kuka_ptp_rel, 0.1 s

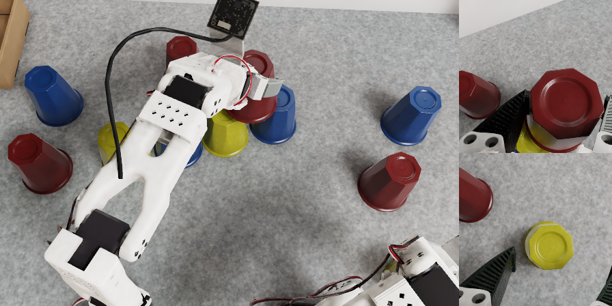R joints 54 -73 54 81 -85, 61 -230 101, 27 -39 -88, -83 -56 -1, 72. L joints 19 7 -7 41 -87, 290 -29 142, 68 -32 -66, -42 -91 1, 57. Camera -7 -4 559, 41 -1 -91, 1 -100 2

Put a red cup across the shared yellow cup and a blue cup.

R: PTP_REL {A1 0.37, A2 0.59, A3 -0.89, A4 0.18, A5 -0.12}
R: GRIP(73.1)
L: PTP_REL {A1 -0.01, A2 0.09, A3 -0.05, A4 0.01, A5 -0.01}
L: GRIP(17.5)
